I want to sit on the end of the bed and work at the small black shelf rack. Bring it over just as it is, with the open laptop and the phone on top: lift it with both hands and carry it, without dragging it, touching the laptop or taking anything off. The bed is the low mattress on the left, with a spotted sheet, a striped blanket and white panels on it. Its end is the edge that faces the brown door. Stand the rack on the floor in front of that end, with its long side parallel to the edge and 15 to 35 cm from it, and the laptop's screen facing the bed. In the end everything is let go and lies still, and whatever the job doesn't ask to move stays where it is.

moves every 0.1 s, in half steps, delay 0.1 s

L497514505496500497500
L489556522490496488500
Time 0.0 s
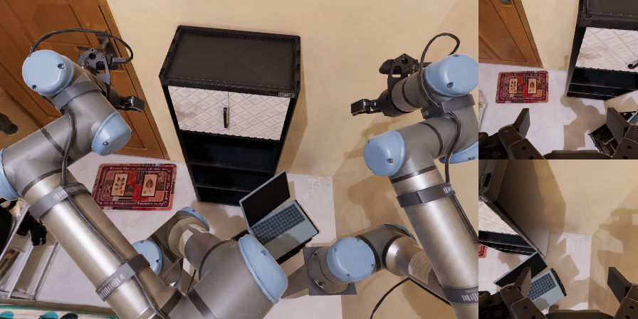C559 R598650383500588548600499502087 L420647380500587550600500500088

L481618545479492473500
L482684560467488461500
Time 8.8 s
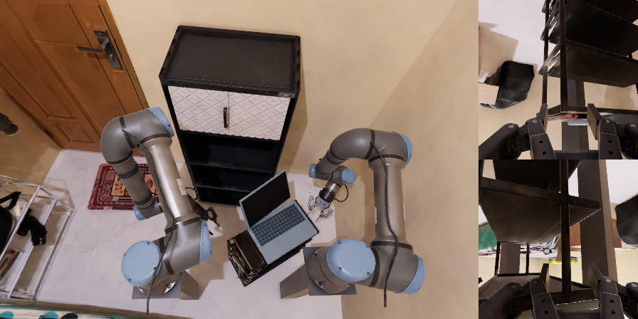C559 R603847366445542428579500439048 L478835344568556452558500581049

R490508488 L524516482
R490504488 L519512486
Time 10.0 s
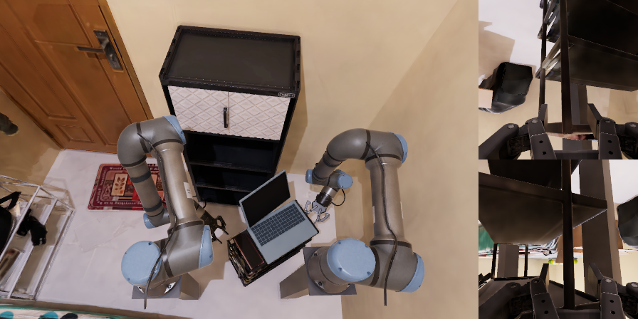C559 R599850361445542428579500439048 L489843336568556452558500581049

R493504493 L514510491
R495502493 L512508492
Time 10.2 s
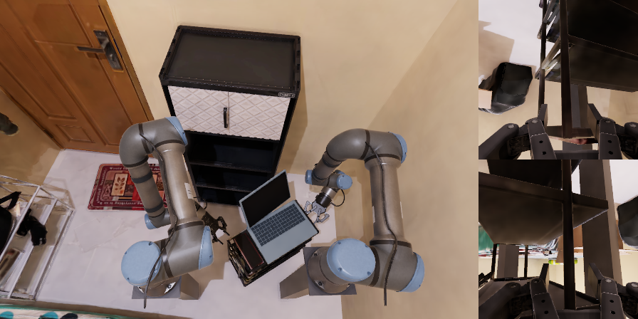C559 R599851361445542428579500439048 L490844335568556452558500581049

R495504493 L509508494
R495502493 L507508495
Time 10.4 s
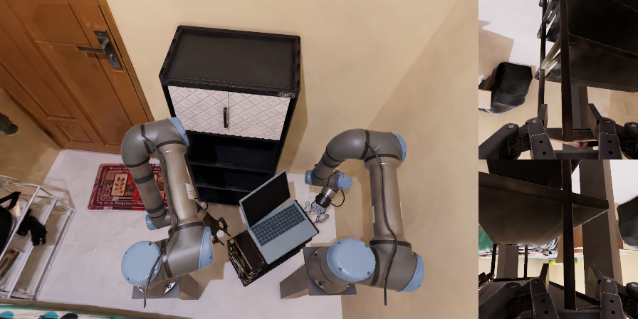C559 R598851360445542428579500439048 L491845335568556452558500581049

R495504493 L509508494
R495502493 L509508496
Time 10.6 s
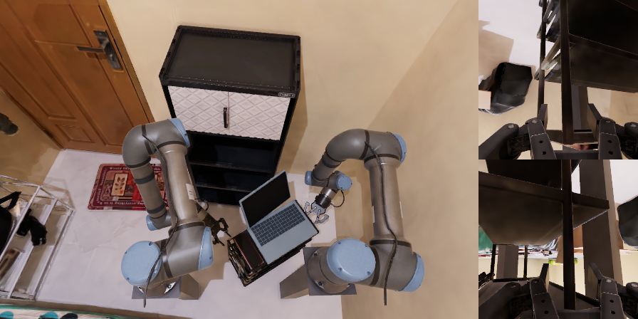C559 R598851360445542428579500439048 L492846334568556452558500581049

R495502495 L507506495
R495502495 L505506495500498502500
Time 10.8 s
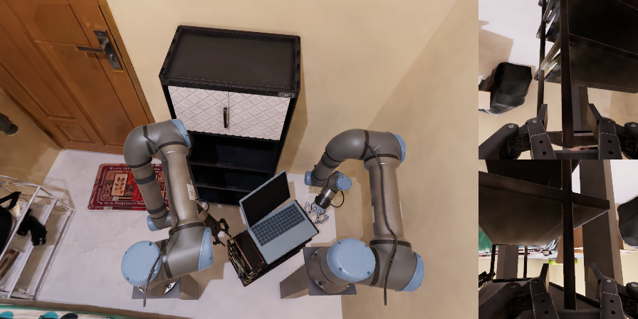C559 R598851359445542428579500439048 L493846334568556452558500581049

R497502495 L505504495
R497502493 L507504495
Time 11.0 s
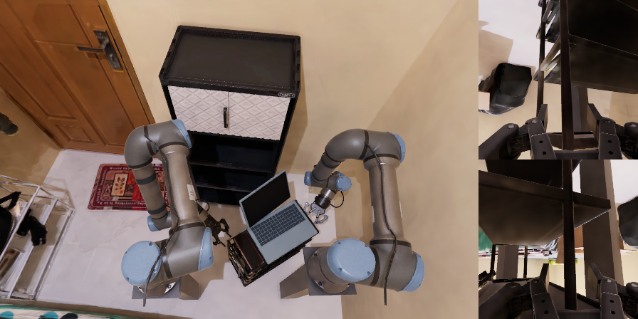C559 R598852359445542428579500439048 L493847333567557453557500582049

R497500495 L507502495
R497502495 L505504497
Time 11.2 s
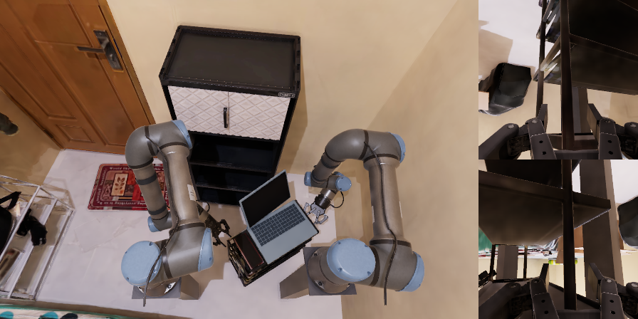C559 R598852359445542428579500439048 L494847333567557453557500582049

R496502497 L505504497
R499502496 L505504497
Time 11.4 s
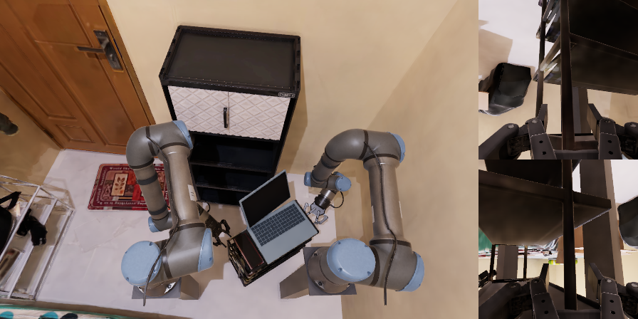C559 R597852359445542428579500439048 L494848333567557453557500582049

R499500496 L505502497
R499500496 L502502498
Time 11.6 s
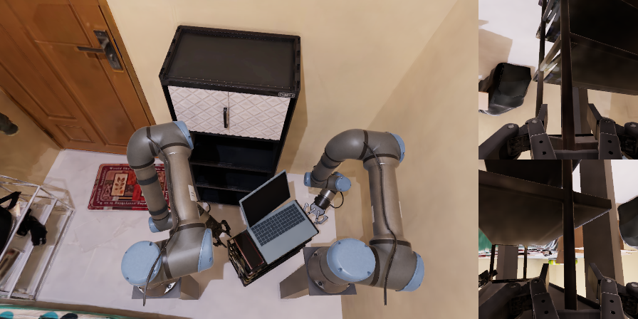C559 R597852359445542428579500439048 L495848332567557453557500582049

R497500495 L502502498
R496502497 L505504497
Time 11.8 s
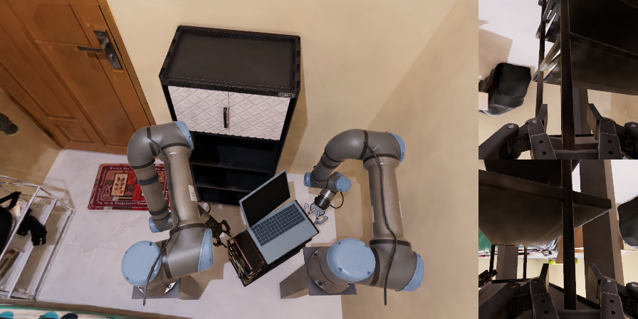C559 R597852358445542428579500439048 L495848332567557453557500582049

R496502497 L505504497
L505504497
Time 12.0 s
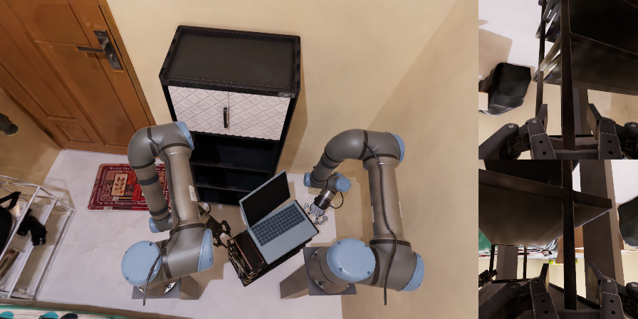C559 R597852358445542428579499439048 L495848332567557453557500582049

R498502498 L502502498
L502502498
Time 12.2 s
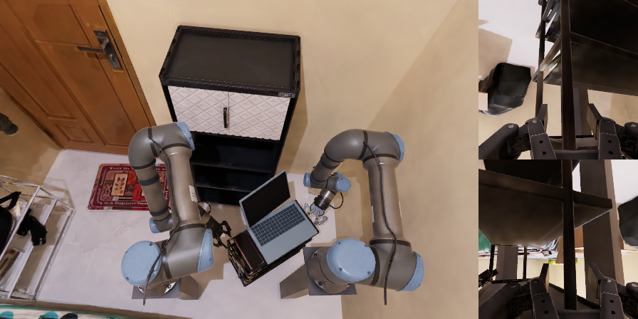C559 R597852358445542428579500439048 L495849332567557453557500582049

hold
hold
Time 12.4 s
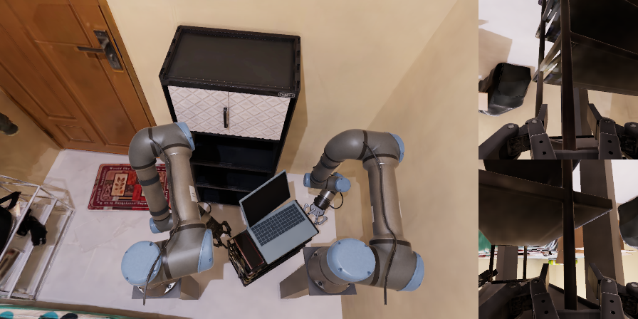C559 R597852358445542428579499439048 L496849332567557453557500582049

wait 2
R500498500500498500460 L500500502502500500460
R500498500500498500460 L500500502502500500460
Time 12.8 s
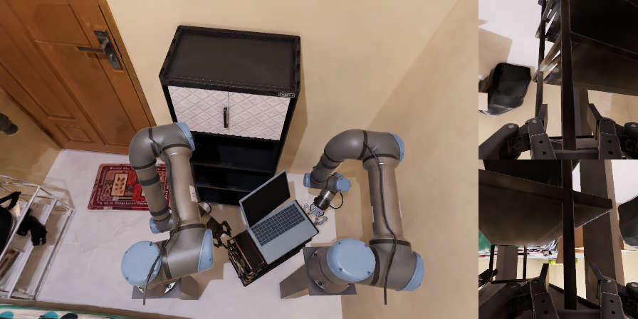C559 R597852358445542428579499439046 L496849332567557453557500582048

R500498500500500500460 L500498500500500500460
R500498502502500500470 L500498498500500500468
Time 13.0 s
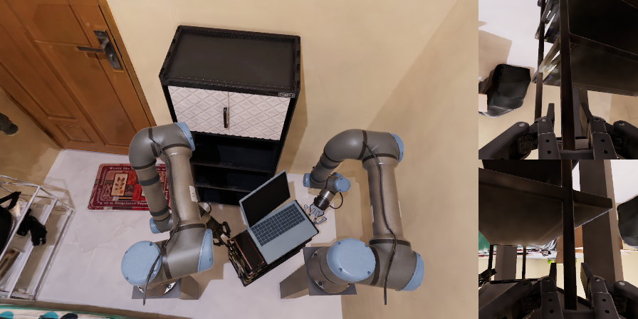C559 R597852357445542427580499440015 L496849332567557453557500582017

R500500502502500500485 L500498500500500500483
R500500502500500500484 L500500500500500500485
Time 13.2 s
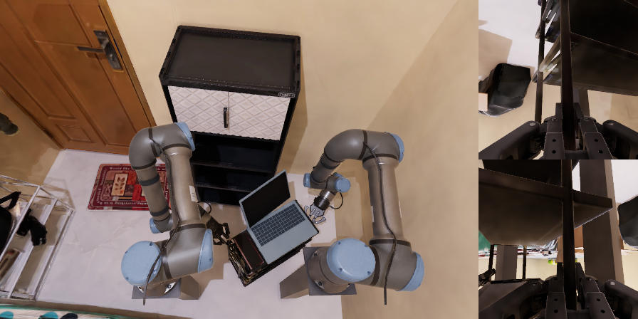C559 R597852357445542428580500440016 L496849332567557453557500582015

R500488502500500500484 L500488500500500500485
R500476500 L500476500500500500485
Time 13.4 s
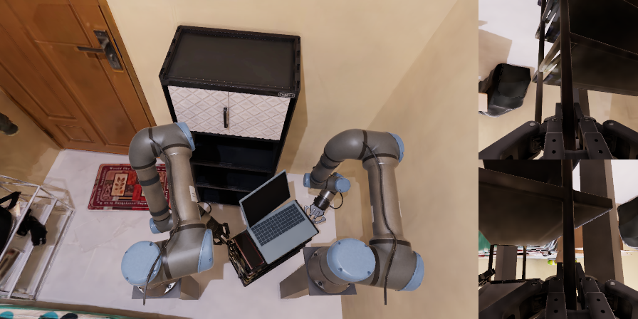C559 R597852358445542428580500440016 L496849332567557453557500582015

R500464500 L500464500
R502472500 L500474502
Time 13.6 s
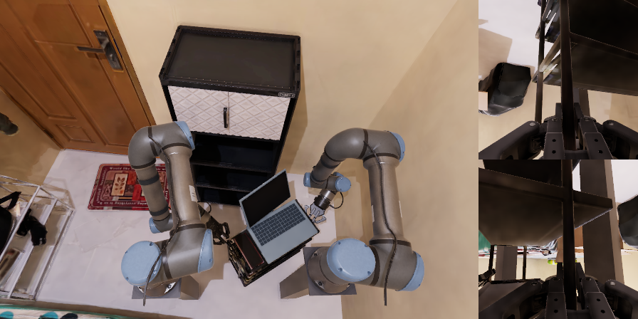C559 R597849358445542428580500440016 L496845332567557453557500582015

R500472500 L500474502
R500472500 L500474500
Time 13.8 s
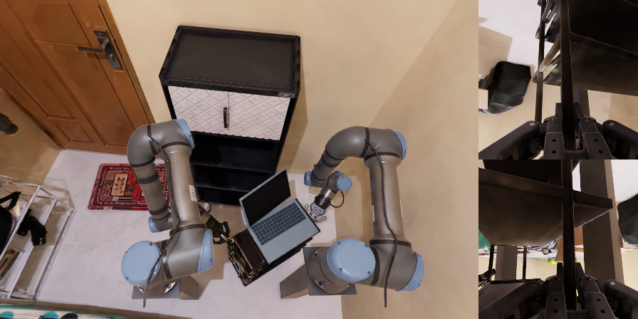C559 R597847358445542428580500440016 L496844332567557453557500582015

R500466500 L500466500
R500472500 L500474500
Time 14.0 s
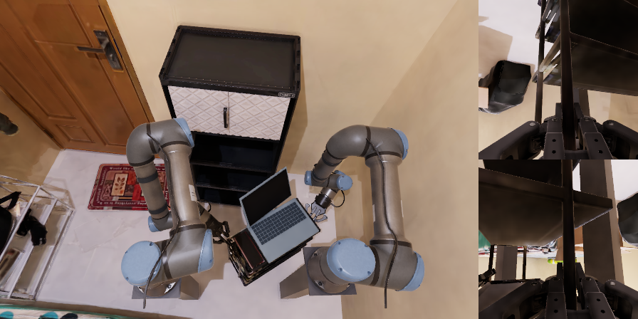C559 R597844358445542428580500440016 L496841332567557453557500582015

R500484500 L500484502
R500494500 L500496502
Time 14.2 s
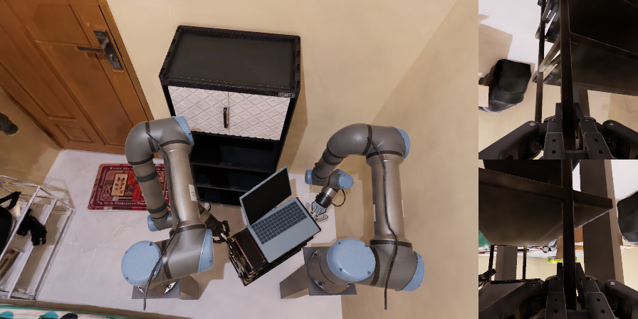C559 R597842358445542428580500440016 L496839332567557453557500582015

hold
hold
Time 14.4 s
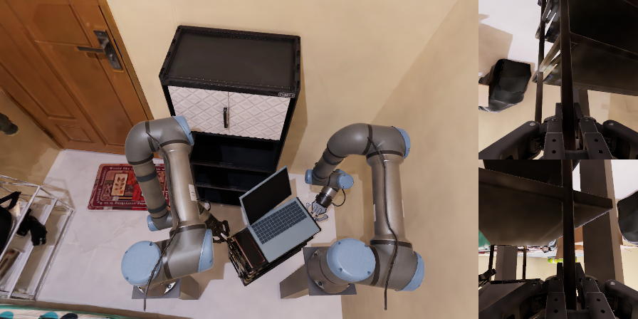C559 R597842358445542428580500440016 L496839332567557453557500582015

hold
R496494489500504500490 L493496505500504500490
R494490480500508500490 L486490509500510500490
R489488471500512500490 L481488513500512500490
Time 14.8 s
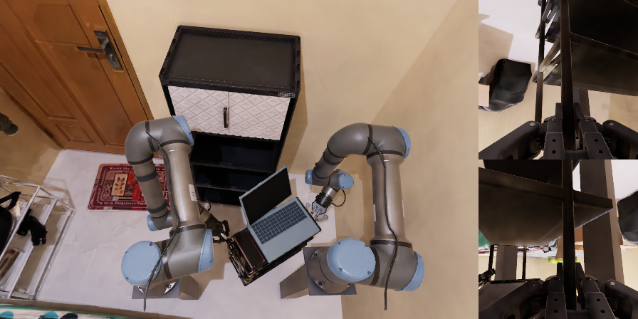C559 R596842356444542429579500438016 L495838332566557451559500581015

R489490473500512500490 L481488514500512500490
R487492471500512500490 L479490512500512500490
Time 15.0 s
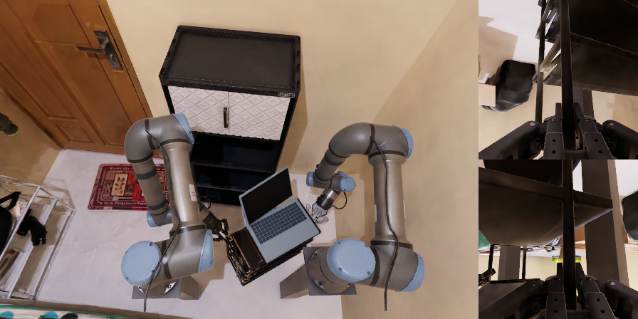C559 R595841353441542431576500435016 L493837333564557449562500578015

R485492473500512500490 L479492514502512500490
R485492473500512500490 L479494514502512500490
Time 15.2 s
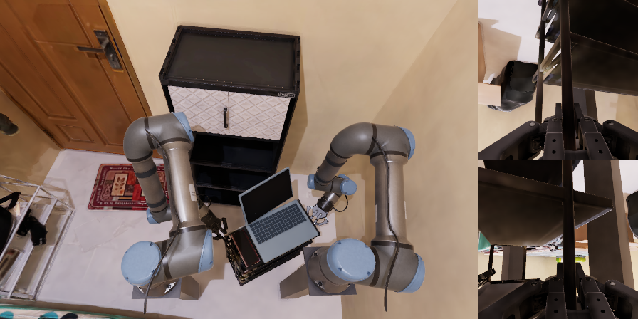C559 R594840351439542433574500433016 L491836334562557446565500576015

R485494473500512500490 L479494514500510500490
R483494474500512500490 L476494516500510500490
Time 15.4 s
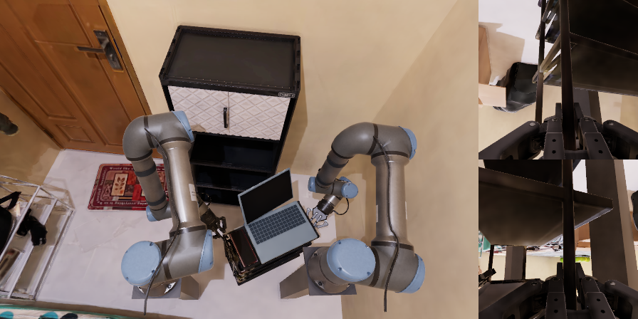C559 R593839348437542435571500430016 L489836336561557444568500574015

R481496474500512500490 L477496514500510500490
R481496474500512500490 L474496515502512500490
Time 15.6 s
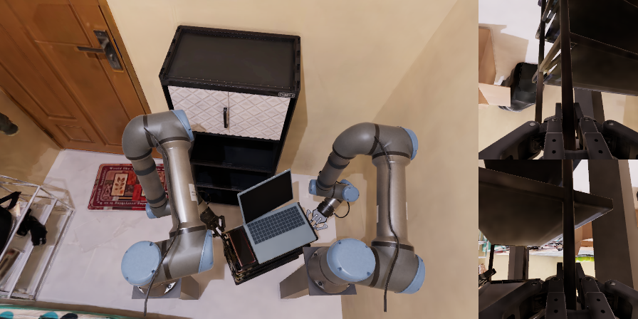C559 R591839346434542437569500428016 L487835337559557442570500572015

R481498474500512500490 L477496514500512500490
R478498475500510500490 L475496513500512500490
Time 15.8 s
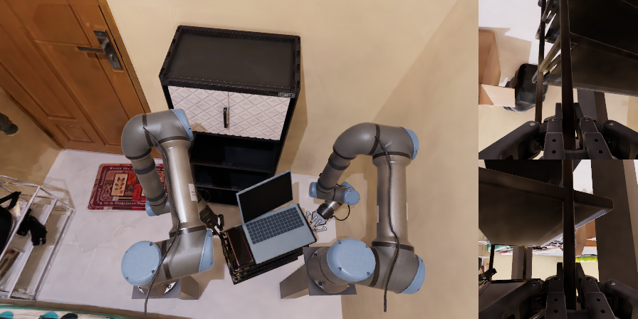C559 R589838344432542440566500425016 L485835338557557441572500569015

R476500475500510500490 L473498513500510500490
R475500474500510500490 L473500513500510500490
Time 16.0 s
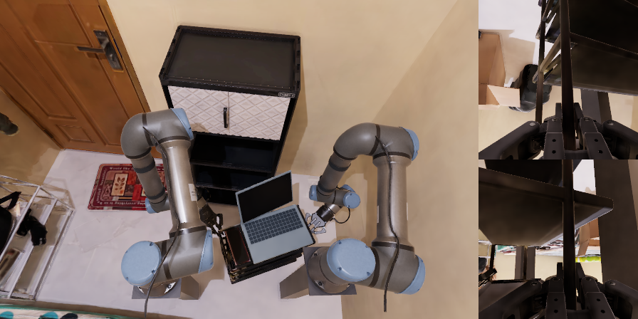C559 R587838342430542442564500423016 L483835339555557438575500566015

R475502473500510500490 L473500515500510500490
R474502476500508500490 L473500515500510500490
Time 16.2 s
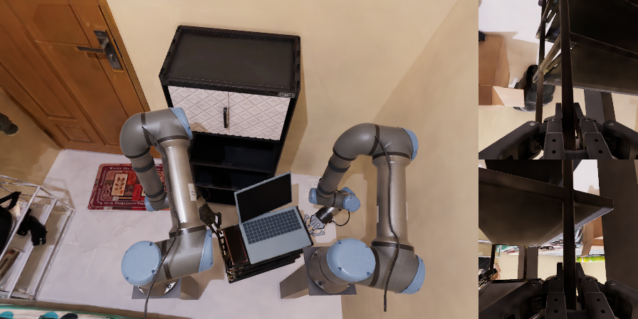C559 R585838340428542444561500421016 L481835340553556437577500564015

R474502476500508500490 L473498513502508500490
R472502478498508500490 L471500513502508500490
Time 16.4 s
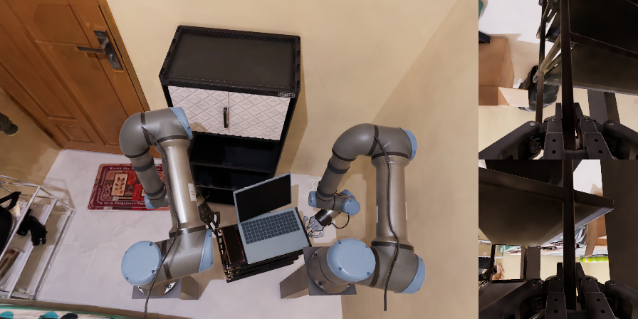C559 R583838338427542446560500420016 L479835341551556435578500562015

R472502478498508500490 L471500514502508500490
R469502480498508500490 L469500514500508500490
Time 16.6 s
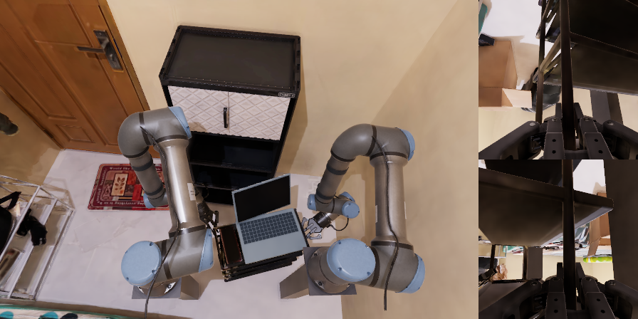C559 R580838337426542448557500418016 L476835342550557434580500560015

R469502480500508500490 L469500512500508502490
R469502482500508500490 L469500512500508502490
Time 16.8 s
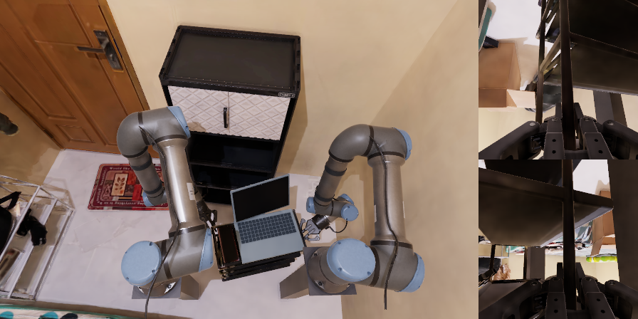C559 R578838335425542450555500417016 L474835343548556433581500558015

R471502484500506502490 L469500514500508500490
R468502485500506502490 L469500514
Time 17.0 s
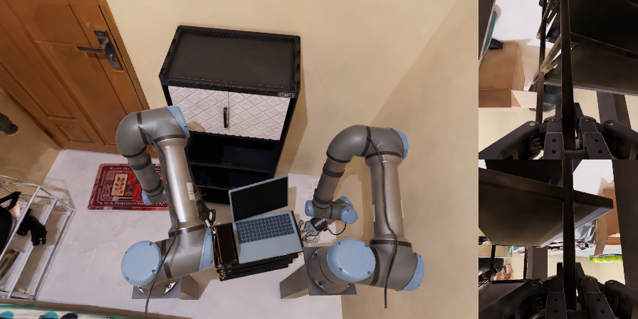C559 R575838334423542452553500415016 L471835344546557432583500556015

R468502485500506500490 L469500512500506500490
R466502485 L467502512
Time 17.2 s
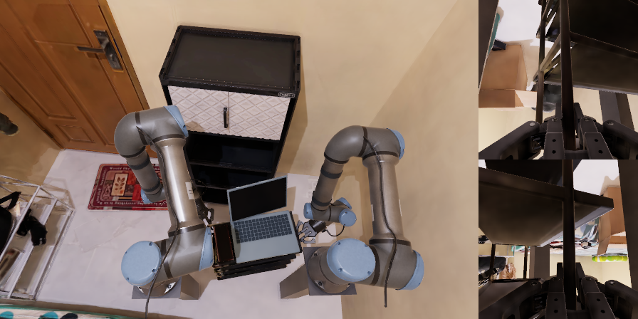C559 R572838333422542453552501415016 L469835345546556431583500555015

R468502485498506500490 L467500512502506502490
R468502487 L467500512
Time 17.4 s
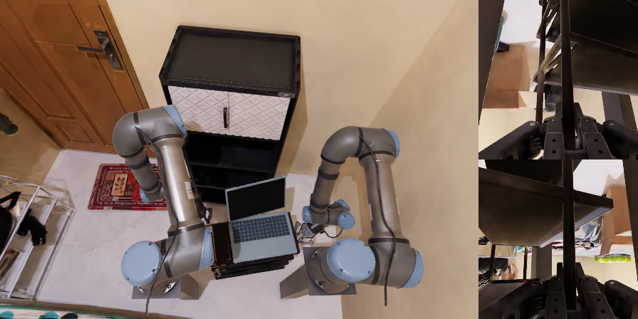C559 R569838332422543454551500414016 L466835346544557430584500554015

R468502487498506500490 L467500510500506500490
R465502491 L465502511
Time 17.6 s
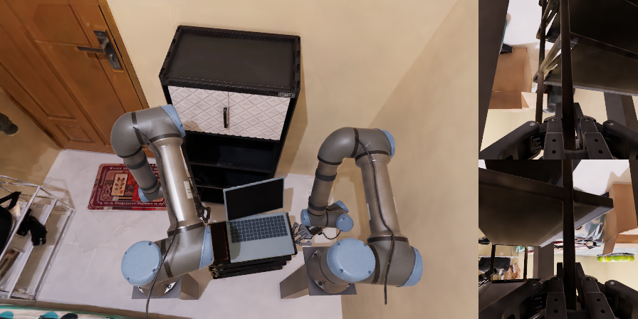C559 R566838332421542455550500413016 L464835347543557430585500553015

R465502489500504500490 L465502509
R467502491 L466502507500504500490
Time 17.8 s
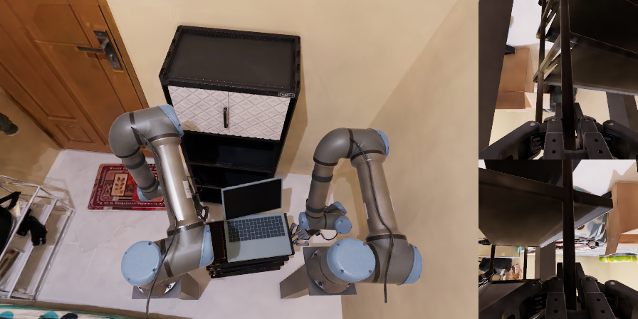C559 R563838331421542456549500413016 L461835348543557429586500552015

R467502491498504502490 L468502508
R467502493 L466502507
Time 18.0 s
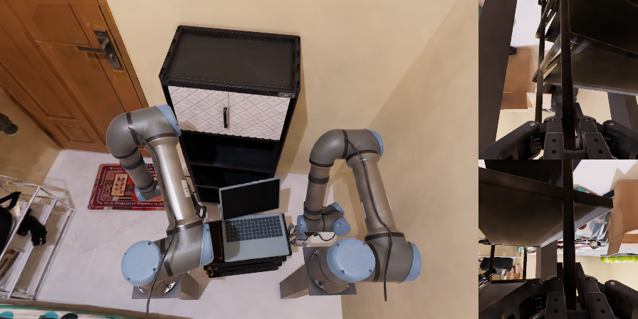C559 R560839331420542457548500412016 L458835348542557429586500550015

R467502493498504500490 L466502507500502500490
R466502495 L466502507
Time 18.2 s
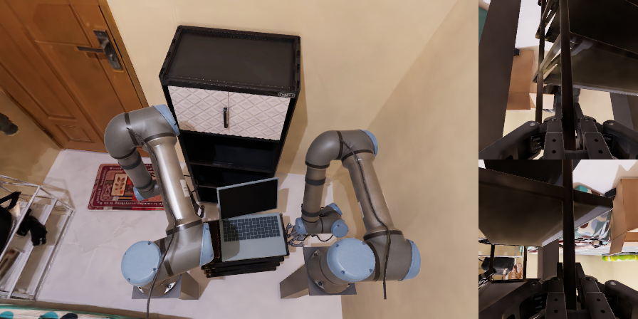C559 R557839330420542457547500412016 L455835349542556429586500550015

R466502495 L466502507500504500490
R466502495 L464502505
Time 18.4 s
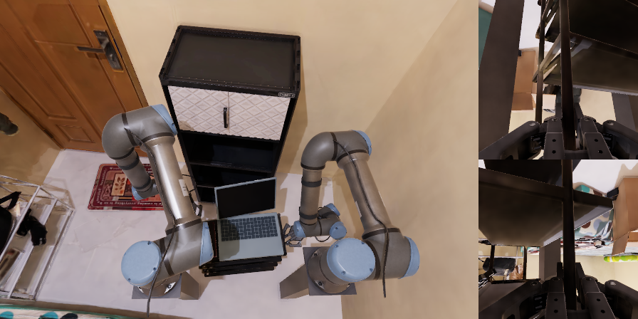C559 R554839330420542458546500411016 L452835350541557428587500550015

R468502496500502500490 L466502505
R468502498 L466502505
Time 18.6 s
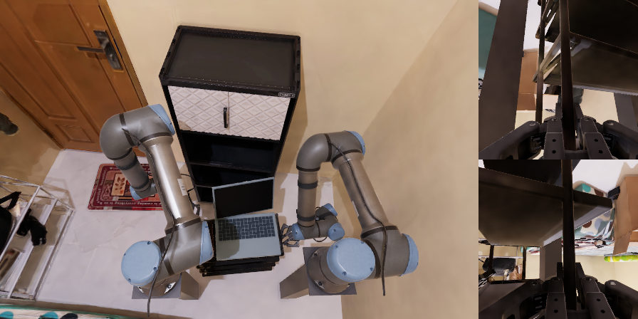C559 R551839330420542458546500411016 L449835350541556428587500549015

R467502500 L466502505
R465502499 L462502505
